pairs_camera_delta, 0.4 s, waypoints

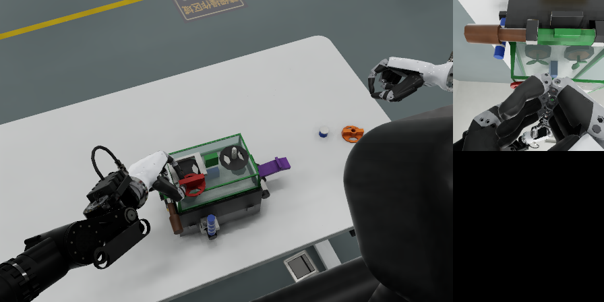R 302 -119 956, -93 35 10, -24 -80 55, 0, tips -66 122 182, -75 151 201, -73 119 151, -92 124 140, -112 129 130. L -85 63 911, 79 19 58, -26 -75 60, 10, tips 49 120 184, 52 168 194, 53 126 143, 74 131 135, 94 134 126. Camera 968, 0 -56 -83

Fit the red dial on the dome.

R: position x=+0 y=+0 z=+0 rotation rx=+0.1 ry=-0.1 rz=+0.0 thumb thumb_x=+0 thumb_y=-1 thumb_z=+0 index index_x=+0 index_y=+0 index_z=+0 | L: position x=-2 y=-8 z=+4 rotation rx=+0.0 ry=+0.1 rz=+0.0 grip=-10 thumb thumb_x=+0 thumb_y=-1 thumb_z=+0
